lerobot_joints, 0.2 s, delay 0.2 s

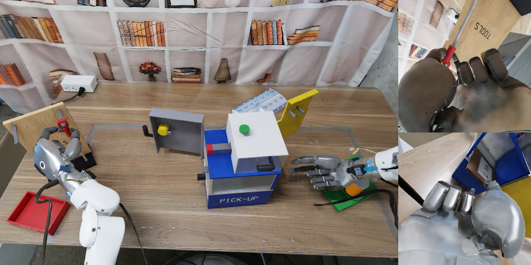R joints -25 -65 -38 -87 76 -60 24, 511 -222 116, -1 100 -9, 0 9 100, 31, tips -56 -136 238, -53 -176 237, -21 -135 138, -1 -137 134, 13 -143 127. L joints 62 4 -6 -106 30 26 40, 581 454 211, 94 1 -33, 0 100 2, 13, tips -60 154 215, -60 177 215, -33 154 123, -15 157 118, 1 164 112. Camera 107 65 789, 63 0 -78, 0 -100 0
{"right_j1.pos": -24.8, "right_j2.pos": -65.4, "right_j3.pos": -38.1, "right_j4.pos": -86.6, "right_j5.pos": 75.8, "right_j6.pos": -60.0, "right_j7.pos": 24.0, "right_grip.pos": 33, "right_thumb_x.pos": -56.2, "right_thumb_y.pos": -135.9, "right_thumb_z.pos": 237.8, "right_index_x.pos": -52.7, "right_index_y.pos": -176.0, "right_index_z.pos": 237.4, "right_middle_x.pos": -20.8, "right_middle_y.pos": -135.1, "right_middle_z.pos": 138.1, "right_ring_x.pos": -0.6, "right_ring_y.pos": -136.7, "right_ring_z.pos": 133.6, "right_little_x.pos": 13.3, "right_little_y.pos": -142.7, "right_little_z.pos": 127.1, "left_j1.pos": 62.2, "left_j2.pos": 3.7, "left_j3.pos": -5.7, "left_j4.pos": -106.5, "left_j5.pos": 30.3, "left_j6.pos": 26.3, "left_j7.pos": 40.4, "left_grip.pos": 14, "left_thumb_x.pos": -59.7, "left_thumb_y.pos": 153.7, "left_thumb_z.pos": 214.6, "left_index_x.pos": -59.8, "left_index_y.pos": 177.0, "left_index_z.pos": 214.9, "left_middle_x.pos": -32.7, "left_middle_y.pos": 154.1, "left_middle_z.pos": 123.5, "left_ring_x.pos": -14.6, "left_ring_y.pos": 157.1, "left_ring_z.pos": 117.6, "left_little_x.pos": 1.0, "left_little_y.pos": 164.0, "left_little_z.pos": 112.5}

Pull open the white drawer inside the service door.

{"right_j1.pos": -24.8, "right_j2.pos": -65.4, "right_j3.pos": -38.1, "right_j4.pos": -86.6, "right_j5.pos": 75.8, "right_j6.pos": -60.0, "right_j7.pos": 24.0, "right_grip.pos": 35, "right_thumb_x.pos": -56.1, "right_thumb_y.pos": -136.1, "right_thumb_z.pos": 237.7, "right_index_x.pos": -52.5, "right_index_y.pos": -175.6, "right_index_z.pos": 237.2, "right_middle_x.pos": -20.8, "right_middle_y.pos": -135.1, "right_middle_z.pos": 138.1, "right_ring_x.pos": -0.6, "right_ring_y.pos": -136.7, "right_ring_z.pos": 133.5, "right_little_x.pos": 13.3, "right_little_y.pos": -142.7, "right_little_z.pos": 127.1, "left_j1.pos": 62.2, "left_j2.pos": 3.7, "left_j3.pos": -5.7, "left_j4.pos": -106.5, "left_j5.pos": 30.3, "left_j6.pos": 26.3, "left_j7.pos": 40.4, "left_grip.pos": 44, "left_thumb_x.pos": -67.0, "left_thumb_y.pos": 140.7, "left_thumb_z.pos": 219.1, "left_index_x.pos": -66.4, "left_index_y.pos": 190.6, "left_index_z.pos": 219.2, "left_middle_x.pos": -32.7, "left_middle_y.pos": 154.1, "left_middle_z.pos": 123.5, "left_ring_x.pos": -14.6, "left_ring_y.pos": 157.1, "left_ring_z.pos": 117.6, "left_little_x.pos": 1.0, "left_little_y.pos": 164.0, "left_little_z.pos": 112.5}
